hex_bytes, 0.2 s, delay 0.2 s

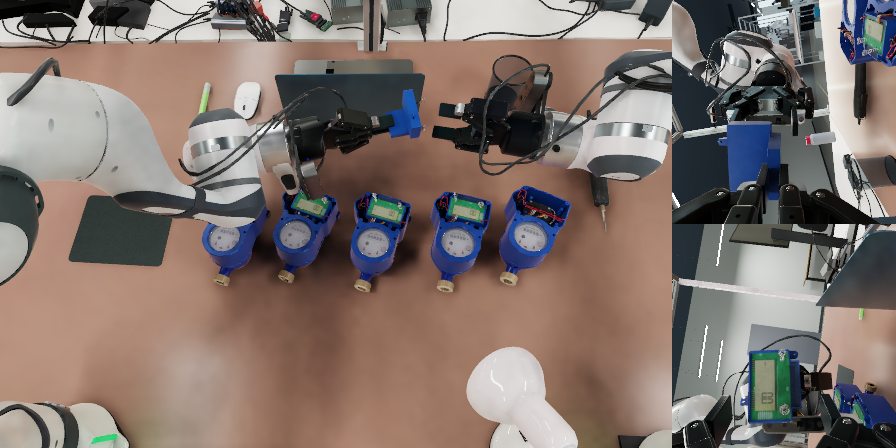R 141 683 512, -98 -3 21, 1 99 17, 74. L 52 702 521, 99 -3 16, 0 99 17, 10. Camera 957, -5 90 43, 100 5 0

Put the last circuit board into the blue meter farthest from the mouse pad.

800800800800800800243805803802800800800FFF
